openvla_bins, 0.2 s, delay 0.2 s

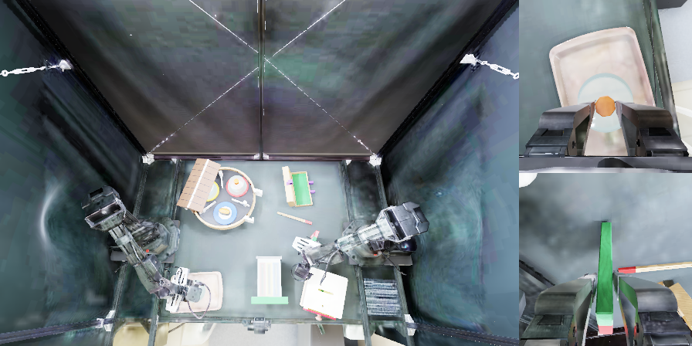R 220 296 1123, 18 6 98, -89 -41 19, 13. L -270 466 1059, 33 45 83, -19 89 -41, 21. Camera 1245, 0 -42 -91

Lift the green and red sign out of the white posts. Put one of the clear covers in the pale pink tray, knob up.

128 128 128 128 128 128 0 128 128 128 128 128 128 34
